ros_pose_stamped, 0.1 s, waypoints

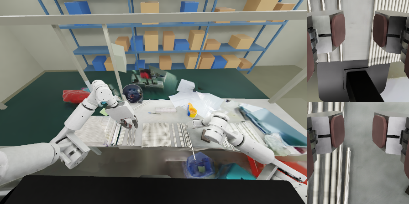R 543 -310 58, 41 2 -91, 5 -100 1, 43. L 504 180 119, 1 -26 -97, 4 -96 26, 44. Base. Camera 63 -2 886, 69 2 -73, 2 -100 -1
right_pose: {position: {x: 0.5430, y: -0.3097, z: 0.0578}, orientation: {x: -0.977, y: -0.026, z: -0.210, w: 0.002}}
right_gripper: {position: 0.0435}
left_pose: {position: {x: 0.5041, y: 0.1800, z: 0.1187}, orientation: {x: 0.991, y: 0.020, z: 0.005, w: 0.131}}
left_gripper: {position: 0.0441}
base: {forward: 0.0000, left: 0.0000, turn_left: 0.000}

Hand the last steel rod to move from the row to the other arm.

right_pose: {position: {x: 0.5439, y: -0.3098, z: 0.0585}, orientation: {x: -0.979, y: -0.022, z: -0.204, w: 0.005}}
right_gripper: {position: 0.0463}
left_pose: {position: {x: 0.5041, y: 0.1806, z: 0.1182}, orientation: {x: 0.991, y: 0.023, z: 0.007, w: 0.130}}
left_gripper: {position: 0.0487}
base: {forward: 0.0000, left: 0.0000, turn_left: -0.001}
